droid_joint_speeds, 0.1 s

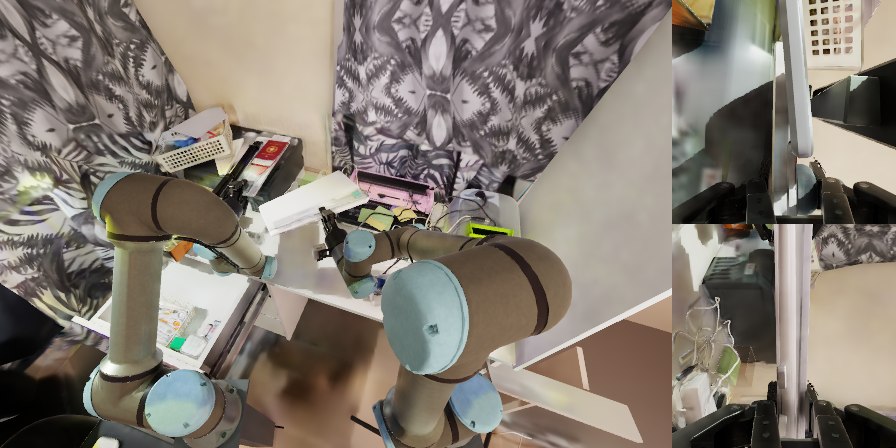R joints 107 -79 124 -42 85 -90, 544 22 192, 93 37 -7, 7 3 100, 23. L joints 79 -45 120 -249 -88 87, 692 312 173, 98 -16 -9, 10 5 99, 35. Camera -100 -9 919, 63 -1 -77, -1 -100 1

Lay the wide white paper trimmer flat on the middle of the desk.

[0.00, 0.00, 0.00, 0.00, 0.00, 0.00, 1.00, 0.00, 0.00, 0.00, -0.01, 0.00, 0.00, 0.31]
